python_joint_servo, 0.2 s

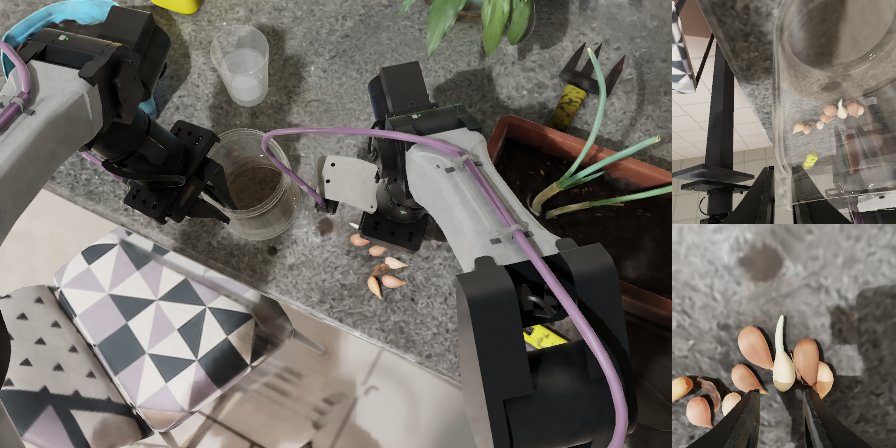R joints 18 118 81 -49 -7 -61, 362 -86 36, 2 13 -99, 98 -17 -1, 23. L joints -8 113 86 -68 34 -69, 331 90 119, -15 -54 -83, 90 -42 11, 9. Camera 78 -56 854, 32 3 -95, 10 -99 0
right.servo_j([0.323, 2.058, 1.406, -0.857, -0.122, -1.067])
right.gripper.move(0.023)
left.servo_j([-0.138, 1.970, 1.499, -1.193, 0.585, -1.208])
left.gripper.move(0.009)

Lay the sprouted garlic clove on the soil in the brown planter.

right.servo_j([0.322, 2.059, 1.405, -0.860, -0.123, -1.065])
left.servo_j([-0.138, 1.976, 1.493, -1.260, 0.567, -1.220])
left.gripper.move(0.000)
